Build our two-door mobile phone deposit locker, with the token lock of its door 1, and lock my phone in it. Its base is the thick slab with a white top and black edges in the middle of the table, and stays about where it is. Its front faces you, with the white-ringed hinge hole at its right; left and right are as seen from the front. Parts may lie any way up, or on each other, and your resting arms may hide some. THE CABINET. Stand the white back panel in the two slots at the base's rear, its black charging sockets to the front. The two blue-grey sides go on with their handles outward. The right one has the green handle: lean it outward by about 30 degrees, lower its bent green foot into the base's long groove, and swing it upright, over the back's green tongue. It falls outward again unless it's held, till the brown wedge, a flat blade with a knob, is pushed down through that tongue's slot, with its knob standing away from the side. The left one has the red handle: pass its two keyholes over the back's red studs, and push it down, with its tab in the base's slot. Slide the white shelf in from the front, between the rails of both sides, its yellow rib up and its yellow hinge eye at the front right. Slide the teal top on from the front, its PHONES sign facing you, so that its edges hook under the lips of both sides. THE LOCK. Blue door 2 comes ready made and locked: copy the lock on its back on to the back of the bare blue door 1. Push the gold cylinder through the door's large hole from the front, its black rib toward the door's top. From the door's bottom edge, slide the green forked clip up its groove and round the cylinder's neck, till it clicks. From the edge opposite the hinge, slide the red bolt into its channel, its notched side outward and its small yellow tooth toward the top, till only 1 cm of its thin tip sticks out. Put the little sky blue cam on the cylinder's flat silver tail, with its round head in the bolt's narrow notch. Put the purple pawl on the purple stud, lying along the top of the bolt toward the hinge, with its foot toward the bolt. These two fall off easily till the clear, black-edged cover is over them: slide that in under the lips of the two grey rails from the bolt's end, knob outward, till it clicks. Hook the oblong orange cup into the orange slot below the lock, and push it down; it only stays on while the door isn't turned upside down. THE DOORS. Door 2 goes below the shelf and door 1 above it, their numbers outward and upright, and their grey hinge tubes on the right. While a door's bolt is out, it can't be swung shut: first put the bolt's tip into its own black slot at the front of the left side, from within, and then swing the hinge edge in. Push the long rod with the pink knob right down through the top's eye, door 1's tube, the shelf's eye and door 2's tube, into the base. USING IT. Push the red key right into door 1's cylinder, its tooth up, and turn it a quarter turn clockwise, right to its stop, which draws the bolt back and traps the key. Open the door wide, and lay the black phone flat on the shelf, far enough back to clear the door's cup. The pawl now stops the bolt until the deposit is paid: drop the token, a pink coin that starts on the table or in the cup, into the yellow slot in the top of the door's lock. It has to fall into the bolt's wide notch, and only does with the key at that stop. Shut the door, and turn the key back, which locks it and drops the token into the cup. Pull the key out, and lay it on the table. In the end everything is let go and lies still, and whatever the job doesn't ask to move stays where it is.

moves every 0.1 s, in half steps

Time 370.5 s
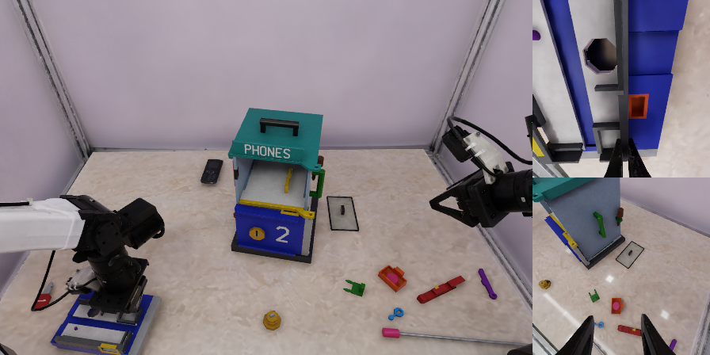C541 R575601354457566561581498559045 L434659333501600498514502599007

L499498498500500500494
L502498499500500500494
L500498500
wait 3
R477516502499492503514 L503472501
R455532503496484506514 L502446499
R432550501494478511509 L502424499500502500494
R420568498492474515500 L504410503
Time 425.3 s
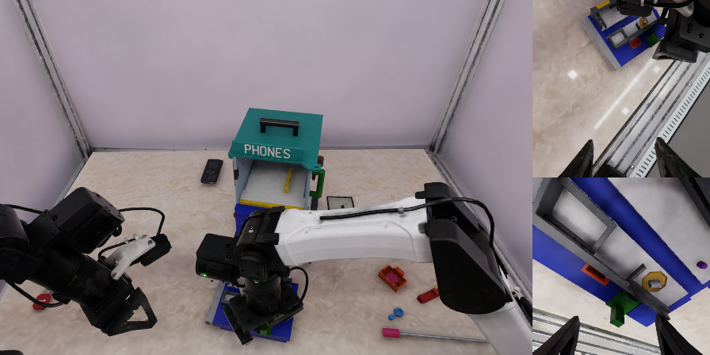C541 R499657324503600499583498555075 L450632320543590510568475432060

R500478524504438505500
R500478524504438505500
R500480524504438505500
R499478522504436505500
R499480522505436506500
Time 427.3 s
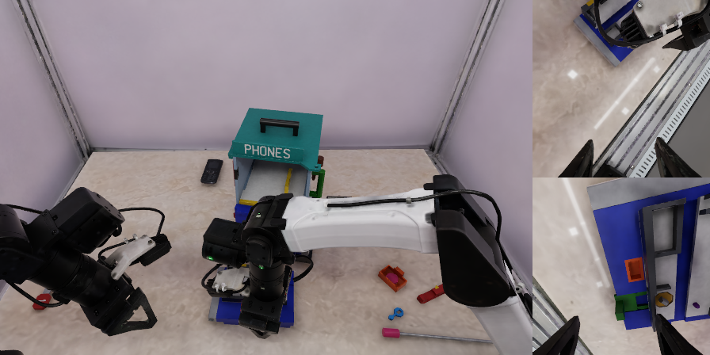C541 R500654330499600502523498597075 L450632320543590510568475432060

R496500495
R498500496
hold
R502500508500494500505
R504498518500486500505
R504498518500486500500
R506496522500484500500
R507496523500484500500
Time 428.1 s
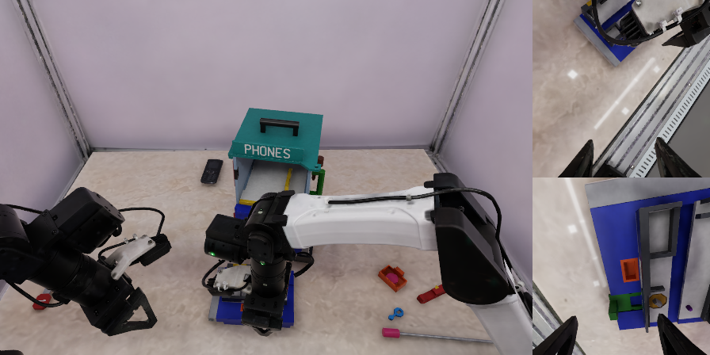C541 R500654332499600502517498599079 L450632320543590510568475432060

R504496522500482500500
R504494522500482500500
R503494516500486500500
R505496515499488498500
R507498514498486496500
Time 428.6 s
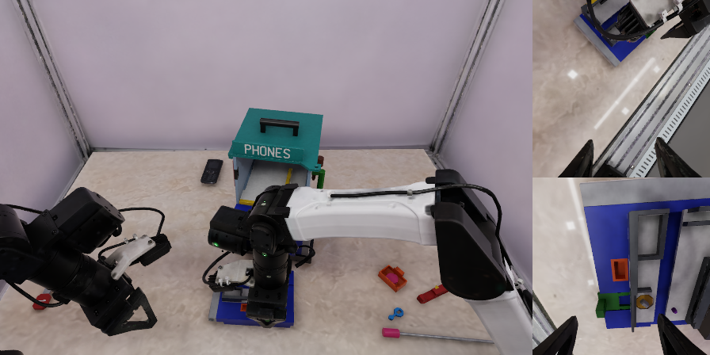C541 R501653335498600503509498600079 L450632320543590510568475432060

R507498514498488496500
R507500510498492496500
R507506506498494496500
R506506499497496495500
R506508499
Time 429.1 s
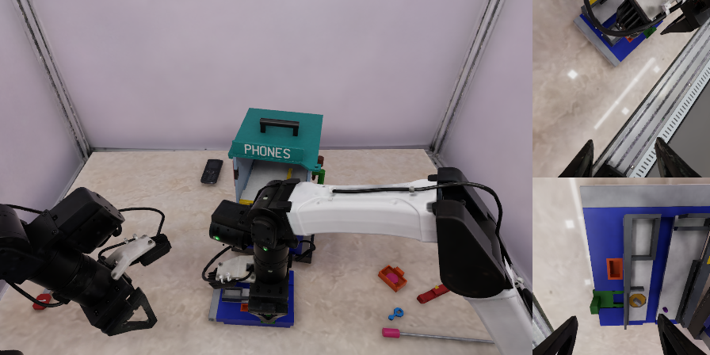C541 R501652337497600503505497600079 L450632320543590510568475432060

R506508499
R506508499
R504508500
R504508500
R503510501
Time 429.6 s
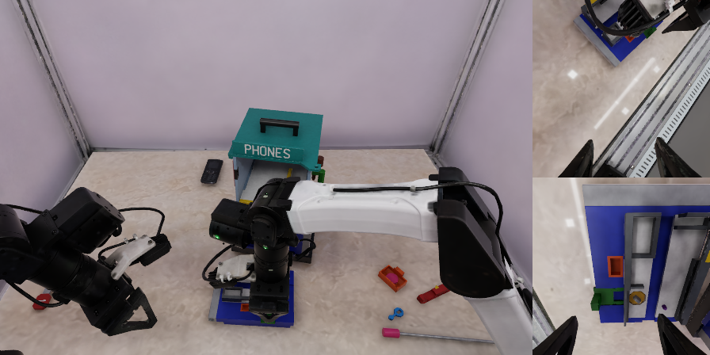C541 R501651337498600503504497600079 L450632320543590510568475432060

R504512500
R502514499
R502510499
R499506498
hold
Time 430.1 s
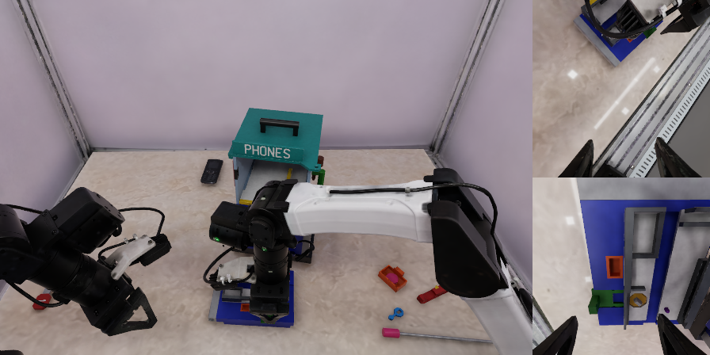C541 R501653337500600502504498600079 L450632320543590510568475432060

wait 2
R499504498
R499510498
R499514498
R500520500
R500524500
R503530501
R506528499
R508526498
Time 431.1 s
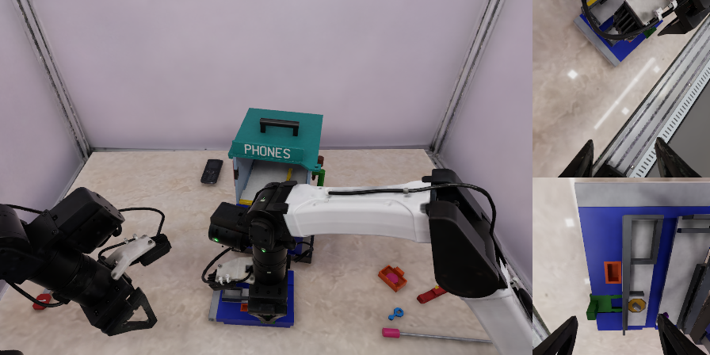C541 R500654337498600502504498600079 L450632320543590510568475432060

R508522498
R508520498
R510520498
R510520498
R508516498
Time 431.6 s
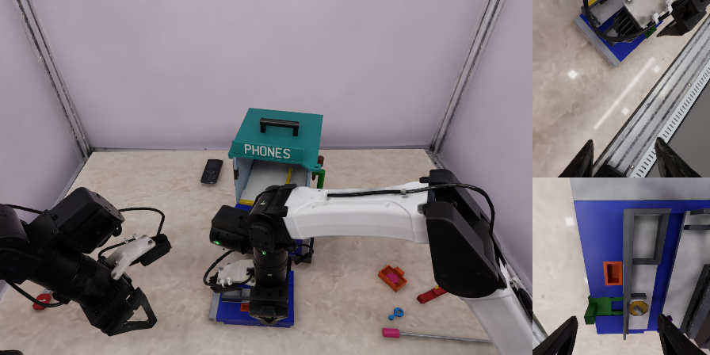C541 R501656337499600502504498600079 L450632320543590510568475432060

R504508500
hold
hold
hold
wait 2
R500498500500502500495
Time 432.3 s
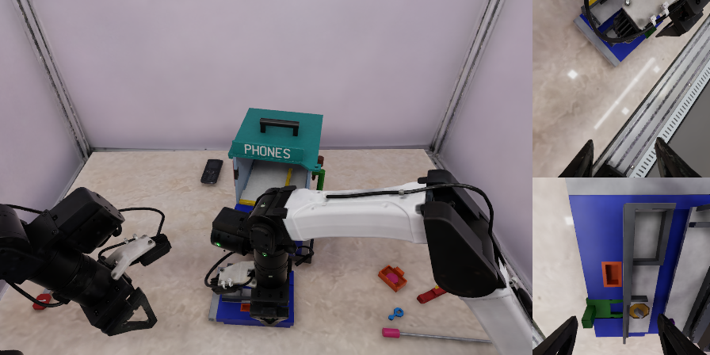C541 R502657337499600502504498600079 L450632320543590510568475432060

R500498500500502500495
R500498500500502500494
R500498500500502500494
R500498500500502500495
R500498500500502500494
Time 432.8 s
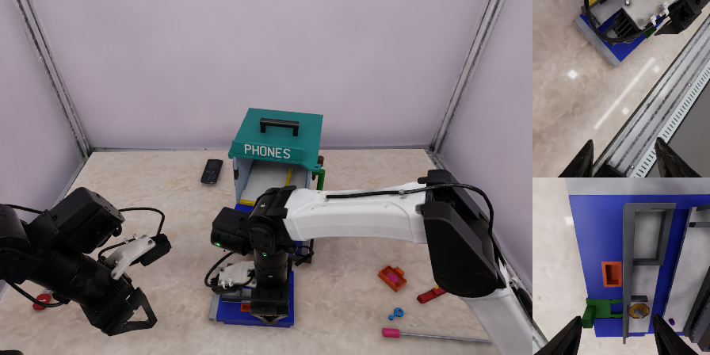C541 R502657337499600502504498600069 L450632320543590510568475432060

R500498500500500500494
R500498500500500500494
R500498500500500500494
R500498500500500500494
R500498500500500500494
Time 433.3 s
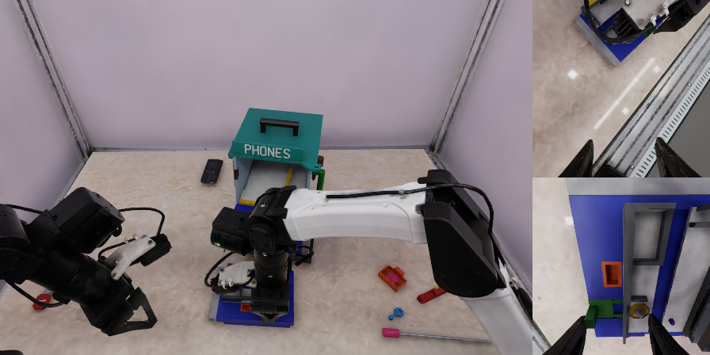C541 R502657337499600502504498600059 L450632320543590510568475432060

R500498500500500500494
R500500500500500500494
R500498500500500500494
R500498500500500500494
R500498500500500500494
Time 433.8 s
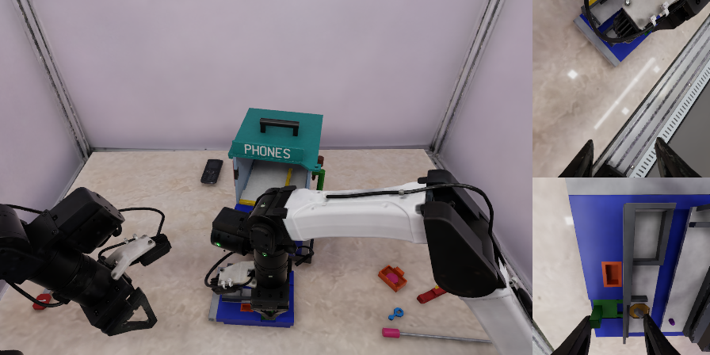C541 R502657337499600502504498600049 L450632320543590510568475432060

R500498500500500500494
R500500500500500500494
R500498500500500500494
R500498500500500500494
R498500501501500502494
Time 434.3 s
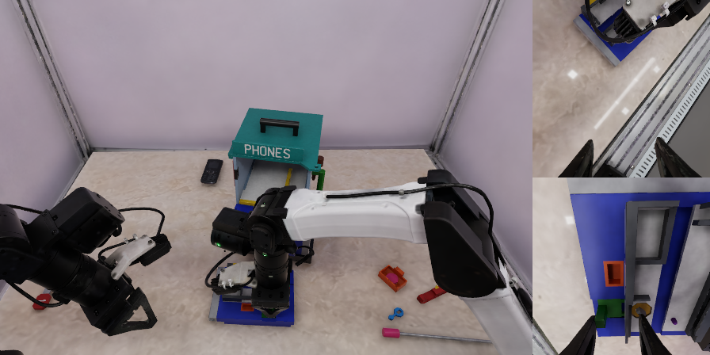C541 R502657337500600502504498600040 L450632320543590510568475432060

R498500501501500502494
R498500501501500502494
R498498501501500502494
R498500501501500502494
R498498501501500502494
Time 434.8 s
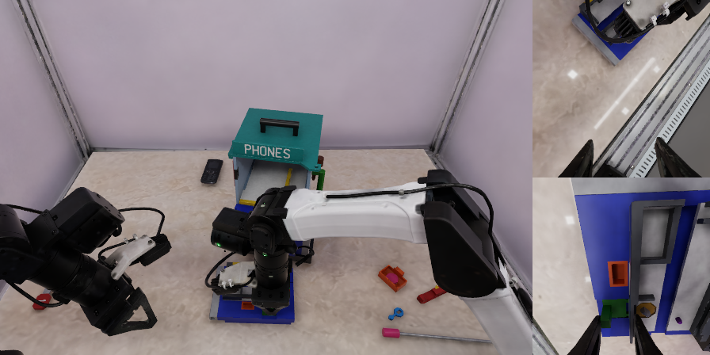C541 R502657337500600502504498600030 L450632320543590510568475432060

R498500501501500502494
R497500499501500502494
R499500498500500500494
R501500497500500500494
R500498496500500500494
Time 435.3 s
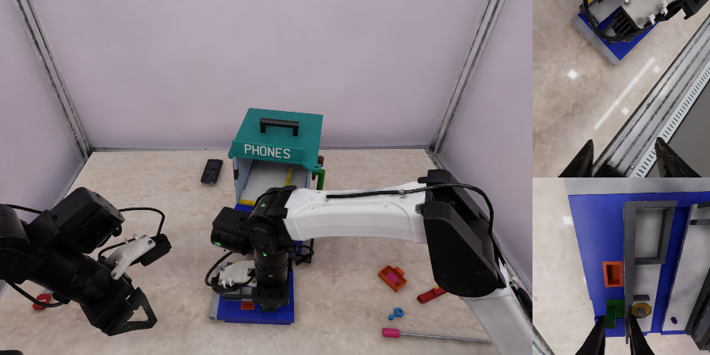C541 R502657338500600503504497600021 L450632320543590510568475432060

R500498496498500501494
R500498496498500501494
R500498496497502499494
R502498495497500499494
R502498495497500499495
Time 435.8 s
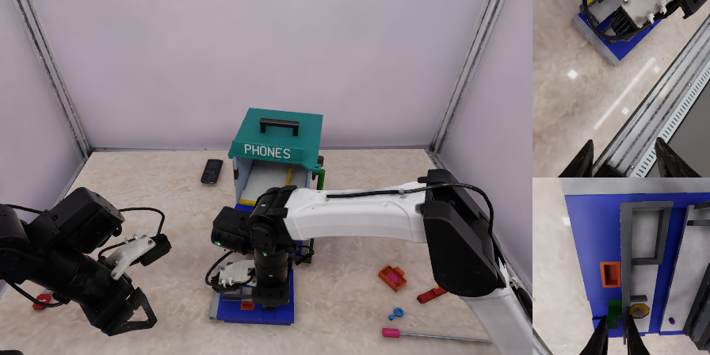C541 R502657338499600503504497600017 L450632320543590510568475432060

R501498497497502499507
hold
hold
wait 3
R499498489500504500500
R496498478500508500500
